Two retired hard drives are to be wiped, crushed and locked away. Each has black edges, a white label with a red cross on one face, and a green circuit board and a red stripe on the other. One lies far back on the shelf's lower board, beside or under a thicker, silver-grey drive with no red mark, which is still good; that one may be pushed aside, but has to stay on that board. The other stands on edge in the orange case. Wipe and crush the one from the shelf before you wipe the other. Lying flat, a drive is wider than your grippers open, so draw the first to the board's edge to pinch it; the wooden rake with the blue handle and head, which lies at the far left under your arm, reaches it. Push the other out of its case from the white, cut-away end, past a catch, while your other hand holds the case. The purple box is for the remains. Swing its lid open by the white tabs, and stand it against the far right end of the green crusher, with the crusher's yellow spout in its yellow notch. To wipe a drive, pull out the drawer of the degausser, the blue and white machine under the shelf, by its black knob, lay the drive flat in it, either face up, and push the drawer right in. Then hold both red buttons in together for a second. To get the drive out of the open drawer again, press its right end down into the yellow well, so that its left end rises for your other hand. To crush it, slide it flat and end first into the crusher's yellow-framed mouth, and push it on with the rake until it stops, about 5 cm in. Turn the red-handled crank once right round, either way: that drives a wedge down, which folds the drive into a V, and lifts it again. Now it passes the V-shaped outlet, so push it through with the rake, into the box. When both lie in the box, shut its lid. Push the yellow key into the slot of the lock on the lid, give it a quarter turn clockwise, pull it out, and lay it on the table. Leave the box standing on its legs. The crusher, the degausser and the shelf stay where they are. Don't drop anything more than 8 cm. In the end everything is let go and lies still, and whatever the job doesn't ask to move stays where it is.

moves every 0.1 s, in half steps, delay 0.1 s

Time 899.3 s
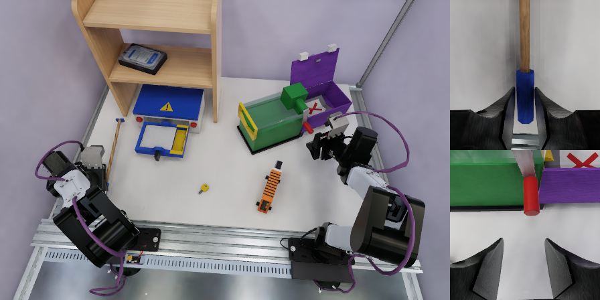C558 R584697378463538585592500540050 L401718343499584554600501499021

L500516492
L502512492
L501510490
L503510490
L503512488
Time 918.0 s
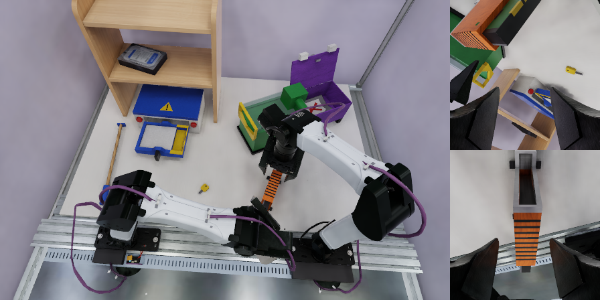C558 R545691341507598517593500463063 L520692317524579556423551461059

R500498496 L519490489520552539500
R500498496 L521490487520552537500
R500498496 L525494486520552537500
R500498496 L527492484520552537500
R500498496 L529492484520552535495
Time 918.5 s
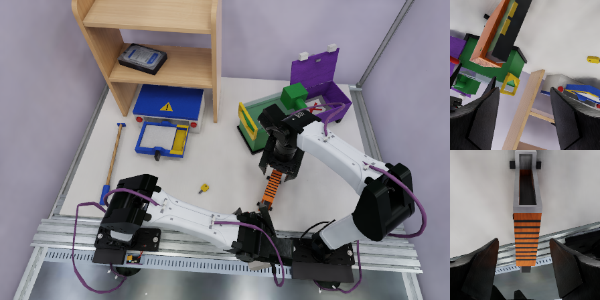C558 R545691341507598517593500463063 L522693316522580556407534488059

R500498496 L533490484520552535495
R500500496 L527484486517540523500
L527482486515538521500
L527480486515536519500
L527482486513534519500
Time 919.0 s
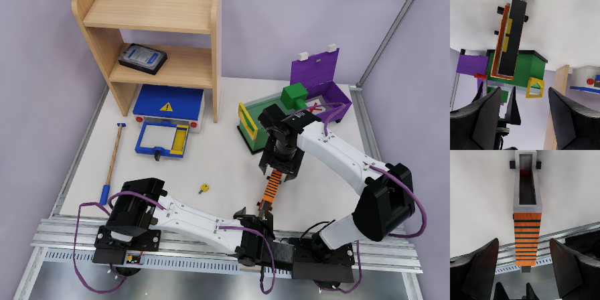C558 R545691341507598517593500463063 L525695315521580556402517513055

L529484484515536519500
L529484484515536519500
L529482482513536519500
L525480484511528513500
L519478489508520507500
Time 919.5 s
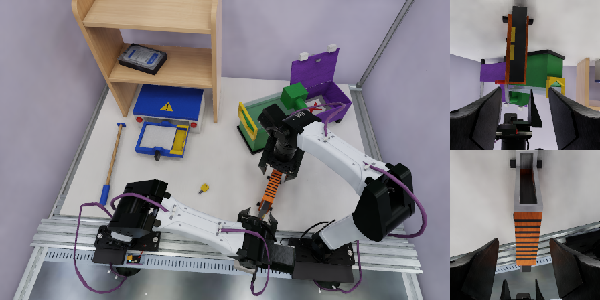C558 R544691341506598516593500463063 L528696314521580556405503531055

L515476489506512504500
L513476489506508500500
L511476491506506500500
L509478491506506500500
L506480494504504500500
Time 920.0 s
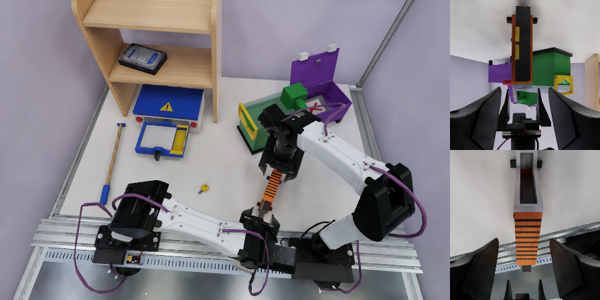C558 R544691341506598516593500463063 L530695313522580556407501536055

L500488498
L496494500
L496498502
hold
hold
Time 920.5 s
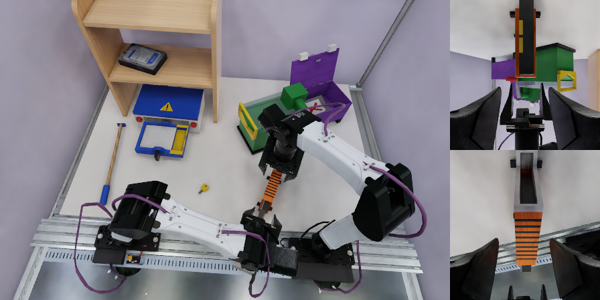C558 R544691341506598516593500463063 L530694313523579557407500537055

hold
hold
R502514502 L502512508500502500495
R504528502 L505524516500502500495
R506542502500502500493 L509536523500502498495
R502548508502502502493 L508548530
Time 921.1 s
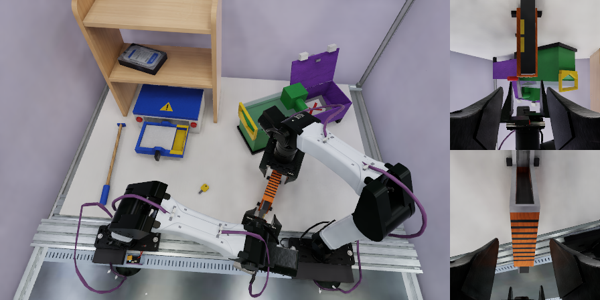C558 R545693340507599514593498463062 L531694312524578557408500539050

R497532514506502504495 L502544530
R495528520506502506500 L504542530
R495526522508502506500 L504538528500500500500
R497530520506502506500 L504540526
R497524516504502504500 L499536524
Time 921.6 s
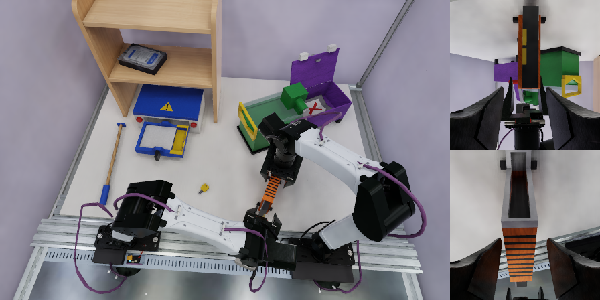C558 R546699339508599514593498462056 L533698315525578557408500540049

R495514516504500504500 L499534522
R493506516504500504500 L499530520
R495506514 L497532522498500500500
R497506512 L495536524
R497506510 L495538524
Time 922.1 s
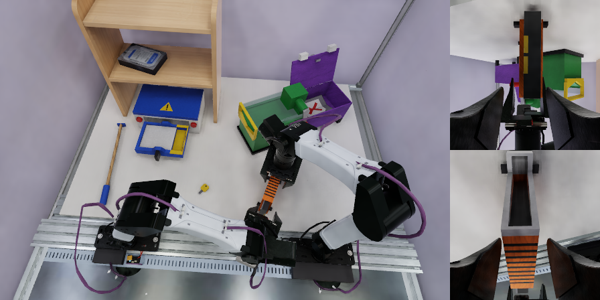C558 R546701340507599515592500462056 L534701317526578558409500541049

R499506510 L497530520
R498506506 L497526514
R500506502500498500460 L493522512
R500506500500498498460 L491522511
R502506498498500498460 L491522511
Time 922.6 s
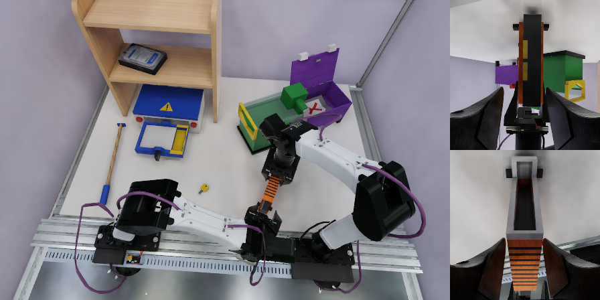C558 R545701341505598517592502462039 L534703319527577558409501541049

R502504498498500498469 L491522511
R502504498498500498468 L491520511
R502504498498500498468 L496514506
R502504498 L500506500
R502504498 L502502496
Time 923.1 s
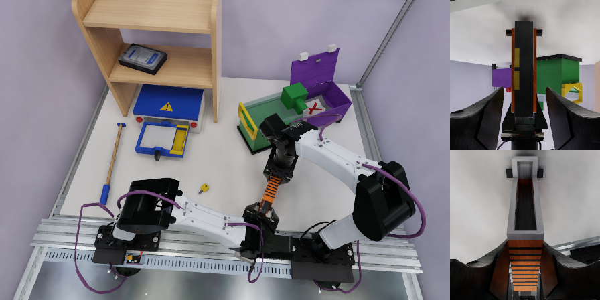C558 R545701341505598517592502462033 L533705321525578557408500540049

R502504498
R502504498
R502504498
R502504498
R502504498
R502504498
R502504498 L500500502500500502492
R502504498 L500500506498500502492
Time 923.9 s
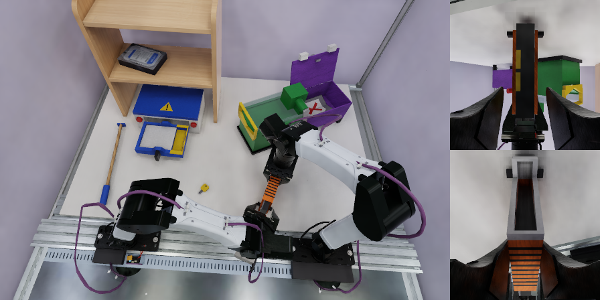C558 R545701341505598517592502462033 L533706320525578557408501540048

R502504498 L502498506498500502460
R502504498 L502498506498500502460
R502504498 L500496506500500500470
R502504498 L502496506500500500482
R502504498 L502496506500498500482
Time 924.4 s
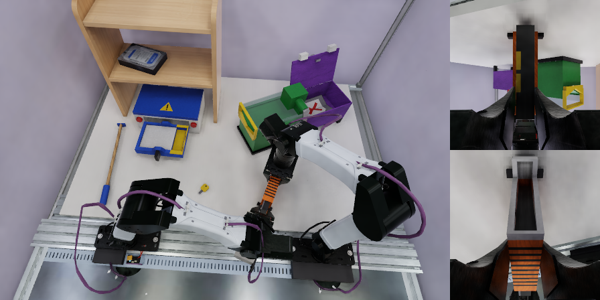C558 R545701341505598517592502462033 L533706320525579556409500541020

R502504498 L502496506500498500482
R502504498 L500496506
R502504498 L502496506
R502504498 L502496504
R502504498 L502496506
R502504498 L498496492502498498490
R502504498 L491496481504496498490
R502504498 L486496471506498496490
R502504498 L481496459506498496490
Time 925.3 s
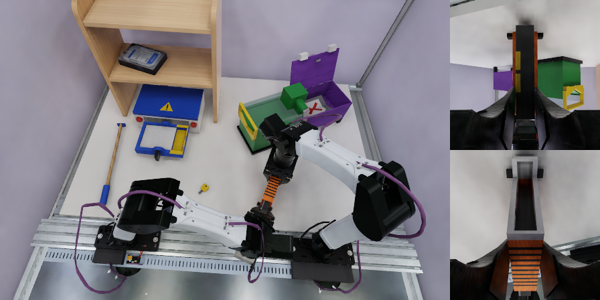C558 R545701341505598517592502462033 L533706320524579556409499541020

R502504498 L477496453506498498490
R502504498 L473496444506500498490
R502504498 L470496442506500500490
R502504498 L470496442
R502504498 L470494442
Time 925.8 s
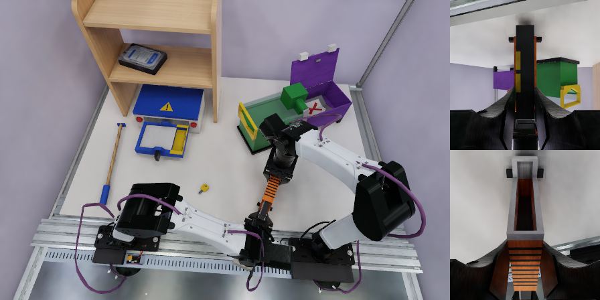C558 R545701341505598517593502462033 L531706315524579557408500540020

R502504498 L470494442
R502504498 L475494453
R504504498 L477494455
R504504498 L479492459
R504504498 L479492459504502500490
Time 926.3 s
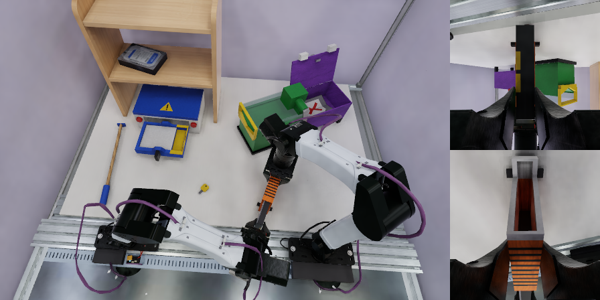C558 R545701341505599516593502462033 L529706309524579557408499539020

R504504498 L482492463502504500490
R504504500 L482492465
R504504498 L482492463
R504504498 L479492459
R504504498 L479492455
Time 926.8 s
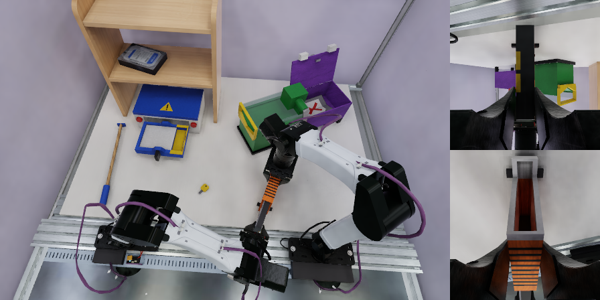C558 R545701341505599516593502462033 L528706307524579557408499540020

R504504500 L482492461
R504504498 L484492467
R504504500 L486492473
R504504500 L486492475
R504504498 L486490475
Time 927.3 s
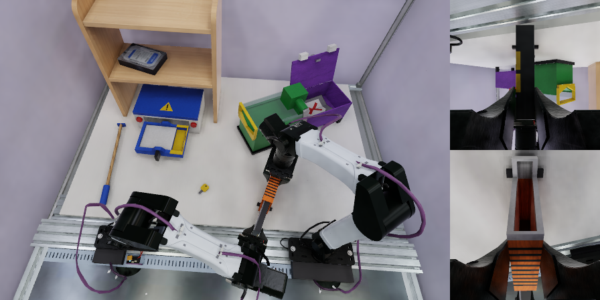C558 R545701341505599516593502462033 L527706304524579557408499540020

R504504498 L486490475
R504504498 L489492479
R504504500 L493492486
R504504500 L498492496
R504504500 L500492502
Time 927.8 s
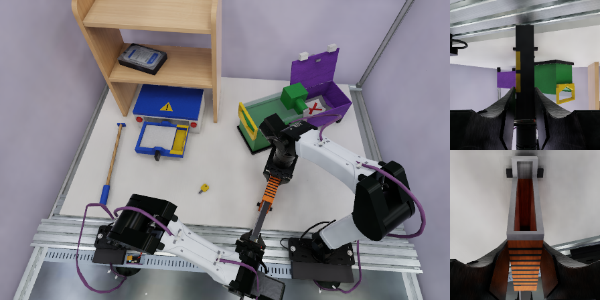C558 R545701341505599516593502462033 L525706301524579557409499541020

R504504500 L500492504
R504504500 L502492504
R504504500 L500492504
R504504500 L500492504
R504504500 L500492504
R504504500 L500492504
R504504500 L500492502
R504504500 L500492504
R504504500 L500494504
R504504500 L502494504
R504504500 L502496504
R504504500 L502496504
R504504500 L502496504
R504504500 L495496488
R504504500 L490494473
R504504500 L483492459
R504504500 L479492447502500498490
